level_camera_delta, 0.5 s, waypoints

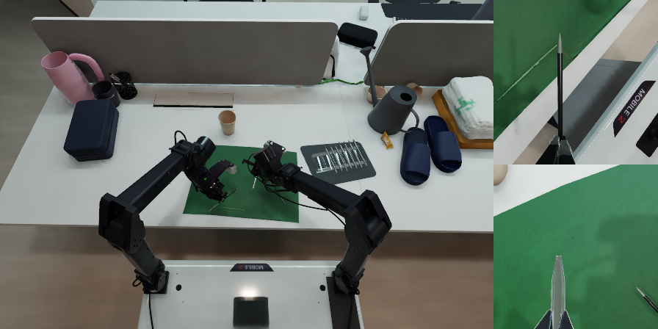R 43 867 478, -24 79 57, 87 43 -22, 8. L -87 834 344, 43 87 -23, 61 -47 -64, 2. Camera 958, 0 87 49, 100 0 0

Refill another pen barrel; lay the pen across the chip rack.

R532489490509529525492 L539507508501496501498
